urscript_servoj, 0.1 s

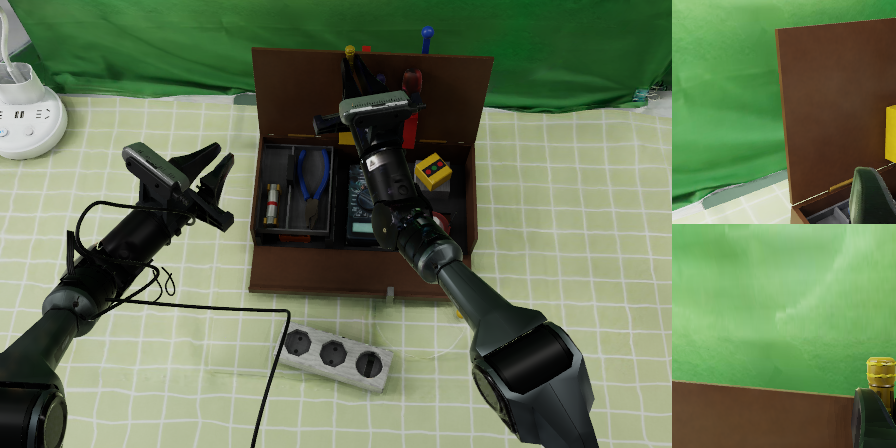R joints 32 138 -108 21 -37 -15, 606 30 236, 93 35 13, 36 -93 -6, 10. L joints -1 101 -52 47 -46 -31, 473 193 205, 84 -52 -14, -52 -85 0, 23. Camera 11 9 1027, 42 3 -91, 7 -100 0
servoj([0.5634, 2.4004, -1.8801, 0.3635, -0.6471, -0.2572]) # right
rq_move(229) # right
servoj([-0.0152, 1.7543, -0.9092, 0.8180, -0.8008, -0.5328]) # left
rq_move(197) # left

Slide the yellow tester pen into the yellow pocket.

servoj([0.5662, 2.4223, -1.8311, 0.3304, -0.7118, -0.2123]) # right
rq_move(255) # right
rq_move(196) # left
